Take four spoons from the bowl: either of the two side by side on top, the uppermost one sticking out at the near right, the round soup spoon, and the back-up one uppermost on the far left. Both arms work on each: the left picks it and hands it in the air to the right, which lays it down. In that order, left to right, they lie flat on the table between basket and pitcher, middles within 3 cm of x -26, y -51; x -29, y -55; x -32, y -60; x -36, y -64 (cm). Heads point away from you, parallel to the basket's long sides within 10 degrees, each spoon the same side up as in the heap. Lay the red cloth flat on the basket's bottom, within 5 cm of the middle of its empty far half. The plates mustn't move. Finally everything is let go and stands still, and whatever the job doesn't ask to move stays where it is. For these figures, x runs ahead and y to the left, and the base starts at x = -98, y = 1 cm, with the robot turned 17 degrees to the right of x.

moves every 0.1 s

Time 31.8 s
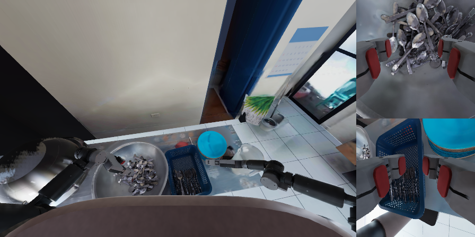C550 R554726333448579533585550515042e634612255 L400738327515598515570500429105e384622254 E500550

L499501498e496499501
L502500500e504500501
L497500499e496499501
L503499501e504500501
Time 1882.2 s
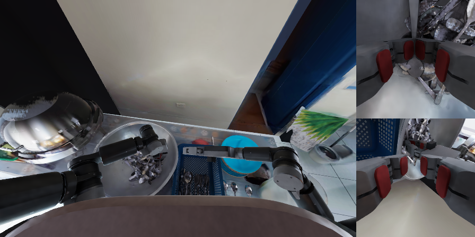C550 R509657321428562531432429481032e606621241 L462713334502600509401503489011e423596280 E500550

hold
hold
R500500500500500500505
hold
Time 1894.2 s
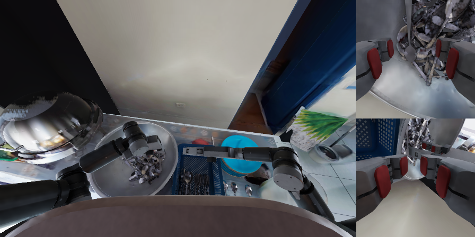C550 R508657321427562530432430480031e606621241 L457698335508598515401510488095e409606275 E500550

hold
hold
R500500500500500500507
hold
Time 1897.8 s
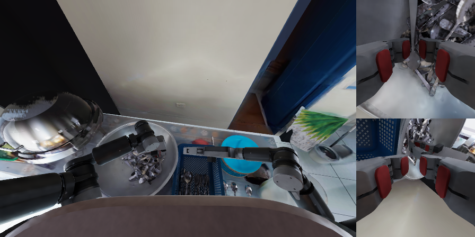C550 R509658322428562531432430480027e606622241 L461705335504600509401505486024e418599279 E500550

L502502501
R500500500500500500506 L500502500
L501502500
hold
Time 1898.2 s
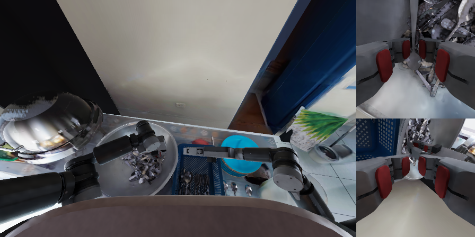C550 R508658321427562531432430480028e606622241 L462706335504600509401505486023e419598280 E500550

R500500500499500500507 L500501500
L500502500
L501502500
R500500500500500500506 L500502500
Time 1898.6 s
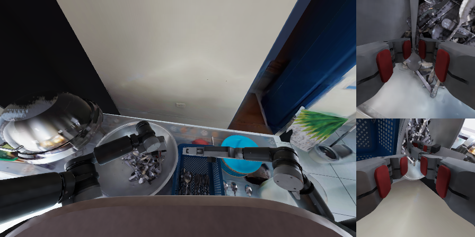C550 R508657321427562530432429480033e606621241 L462707335504600509401505486023e419598280 E500550

L500503500
L501503500
hold
hold
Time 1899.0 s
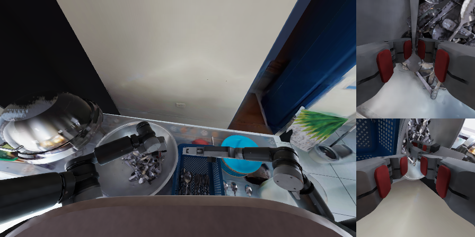C550 R508657321427562530432429480030e606621241 L462708334504600509401505486021e419598280 E500550

hold
hold
hold
hold
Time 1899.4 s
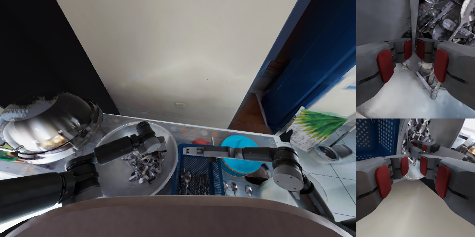C550 R508657321427562530432429480028e606621241 L462708334504600509401505486022e419598280 E500550

hold
R500500500500500500505
hold
hold
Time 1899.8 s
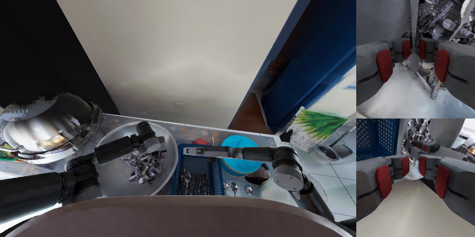C550 R508657321427562530432429480025e606621241 L462708334504600509401505486024e419598280 E500550

R500500500500500500506
hold
hold
R500500500500500500507
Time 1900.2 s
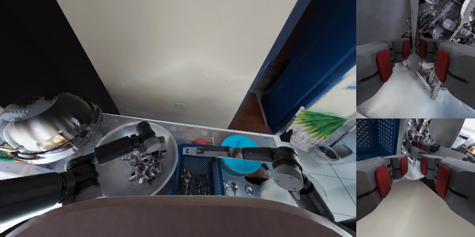C550 R508657321427562530432429480032e606621241 L462708334504600509401505486024e419598280 E500550

hold
hold
R500501500500500500505
hold
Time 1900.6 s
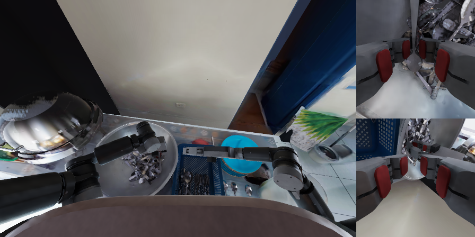C550 R508657321427562530432429480029e606621241 L462708334504600509401505486023e419598280 E500550

hold
hold
hold
hold
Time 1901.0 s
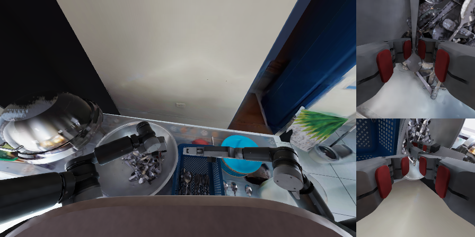C550 R508657321427562530432429480028e606621241 L462708334504600509401505486021e419598280 E500550

hold
R500500499500500500505
hold
hold
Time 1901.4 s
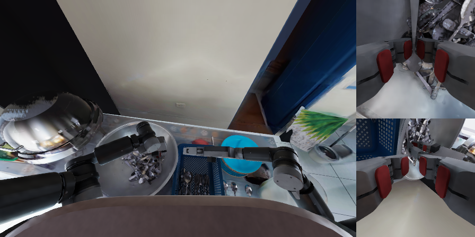C550 R508657321427562530432429480027e606621241 L462708334504600509401505486020e419598280 E500550

R500500500500500500505
hold
hold
R500500500500500500506
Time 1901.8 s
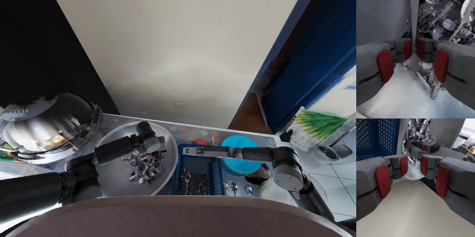C550 R508657321427562530432429480032e606621241 L462708334504600509401505486019e419598280 E500550

hold
hold
hold
R500500500500500500506
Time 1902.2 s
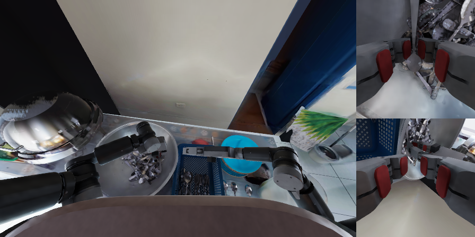C550 R508657321427562530432429480031e606621241 L462708334504600509401505486023e419598280 E500550

hold
hold
hold
hold
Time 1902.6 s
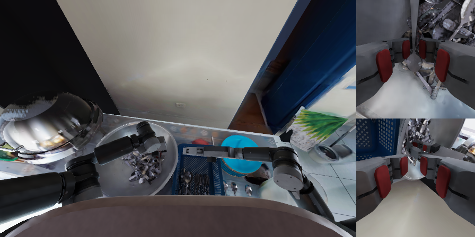C550 R508657321427562530432429480028e606621241 L462708334504600509401505486024e419598280 E500550

hold
R500500500500500500505
hold
hold
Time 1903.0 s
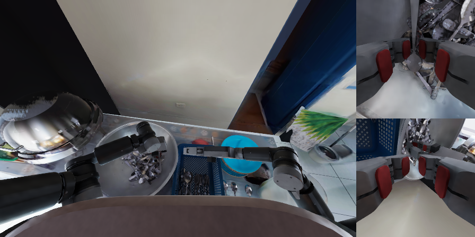C550 R508657321427562530432429480025e606621241 L462708334504600509401505486024e419598280 E500550

hold
hold
hold
hold
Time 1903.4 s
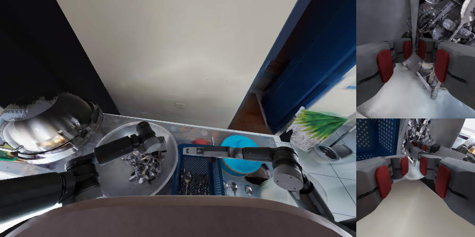C550 R508657321427562530432429480031e606621241 L462708334504600509401505486021e419598280 E500550

hold
L500500500500500500505
hold
R501500500500500500506
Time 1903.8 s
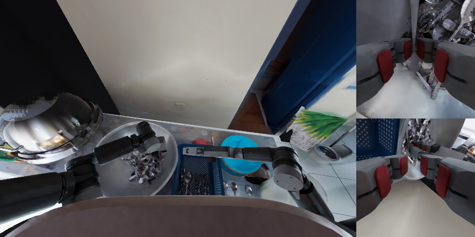C550 R508657321427562530432429480031e606621241 L462708334504600509401505486021e419598280 E500550

hold
hold
R500500500500500500507
hold
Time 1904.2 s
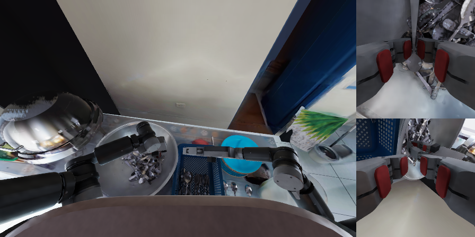C550 R508657321427562530432429480032e606621241 L462708334504600509401505486021e419598280 E500550

hold
R500501500500500500505
hold
hold
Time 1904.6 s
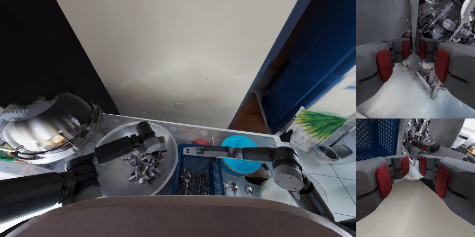C550 R508657321427562530432429480028e606621241 L462708334504600509401505486024e419598280 E500550

hold
hold
hold
hold
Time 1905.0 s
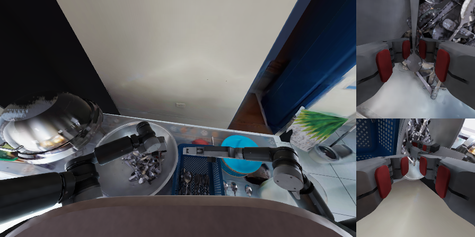C550 R508657321427562530432429480031e606621241 L462708334504600509401505486024e419598280 E500550

hold
hold
L500501500500500500505
hold
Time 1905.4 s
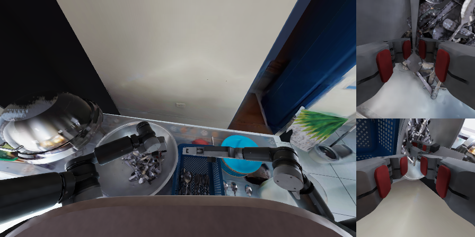C550 R508657321427562530432429480031e606621241 L462708334504600509401505486021e419598280 E500550

hold
hold
R500500500500500500505
hold
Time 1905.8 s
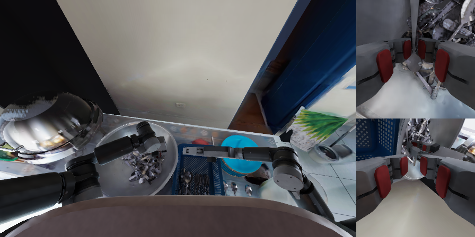C550 R508657321427562530432429480031e606621241 L462708334504600509401505486022e419598280 E500550

hold
R500500500500500500505
L500502500
L500503500
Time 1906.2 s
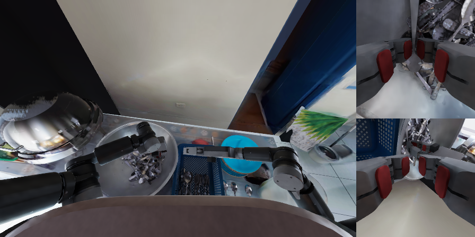C550 R508657321427562530432429480025e606621241 L462708334504600509401505486020e419598280 E500550

hold
L500501501
L501502501
L500503500
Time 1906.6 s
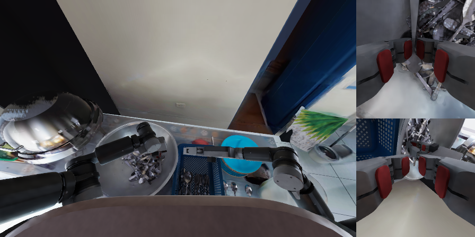C550 R508657321427562530432429480028e606621241 L462709335504600509401505486022e420598280 E500550

R500500500500500500507
L500502500
L500502501
R500500500500500500506 L500502501
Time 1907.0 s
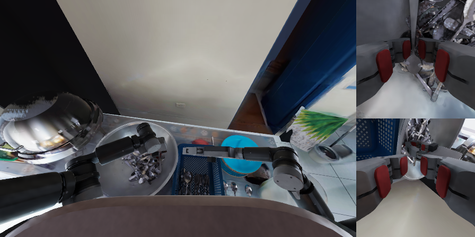C550 R508657321427562530432429480033e606621241 L462710335504600509401505486024e420597280 E500550

hold
L501502500
L501502500
L500502500
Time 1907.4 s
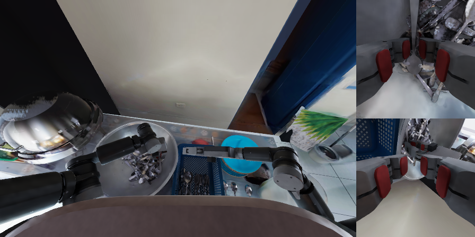C550 R508657321427562530432429480033e606621241 L462711335504600509401505486025e420597280 E500550

hold
L500502500
R500500500500500500505 Le503496502
hold
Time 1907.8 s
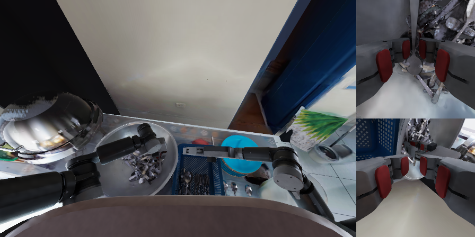C550 R508657321427562530432429480028e606621241 L462712335504600509401505486023e420597280 E500550

L500501500
R501500500500500500505
L500502500
L500502500
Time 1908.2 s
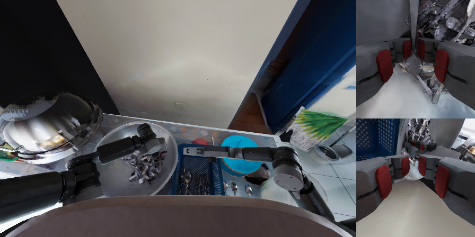C550 R508657321427562530432429480029e606621241 L462712335504600509401505486023e420597280 E500550

R500500500500500500506
hold
hold
R500500500500500500505
